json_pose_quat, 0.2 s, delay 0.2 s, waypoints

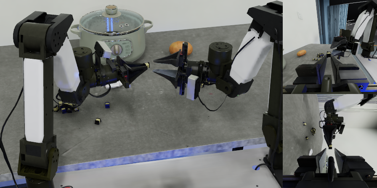R 294 -40 162, 40 92 1, -1 -1 100, 27. L 301 0 158, 20 -98 0, -98 -20 -1, 12. Camera -756 208 748, 83 -16 -53, -19 -98 0
{"right": {"position": [0.294, -0.040, 0.162], "rotation": [0.145, 0.141, 0.690, 0.695], "gripper": 0.027}, "left": {"position": [0.301, 0.000, 0.158], "rotation": [0.444, 0.545, -0.450, 0.551], "gripper": 0.012}}

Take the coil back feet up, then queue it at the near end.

{"right": {"position": [0.299, -0.031, 0.162], "rotation": [0.150, 0.138, 0.690, 0.695]}, "left": {"position": [0.300, 0.000, 0.157], "rotation": [0.443, 0.543, -0.452, 0.552], "gripper": 0.000}}
